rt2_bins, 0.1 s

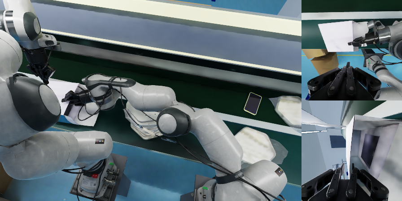R 265 590 139, -29 91 -29, 6 -28 -96, 31. L 250 590 344, -34 0 -94, -1 -100 0, 0. Camera -116 1 1003, 50 12 -86, 23 -97 0

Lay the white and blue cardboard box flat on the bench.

0 128 121 126 125 127 129 164 128 128 128 128 128 128 255
